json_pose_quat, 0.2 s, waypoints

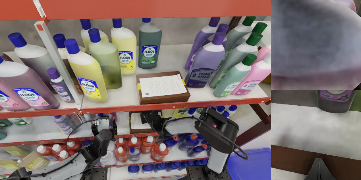R 347 -7 63, 80 22 -56, 26 -97 -1, 0. L 253 221 110, 94 1 -34, 1 -100 0, 82. Camera -86 77 821, 62 -3 -78, -3 -100 2
{"right": {"position": [0.347, -0.007, 0.063], "rotation": [0.067, -0.876, -0.113, -0.464], "gripper": 0.000}, "left": {"position": [0.253, 0.221, 0.110], "rotation": [0.003, -0.820, -0.003, -0.572], "gripper": 0.082}}

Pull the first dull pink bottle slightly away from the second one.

{"right": {"position": [0.345, -0.009, 0.058], "rotation": [0.064, -0.880, -0.119, -0.456]}, "left": {"rotation": [0.004, -0.820, -0.004, -0.572], "gripper": 0.042}}
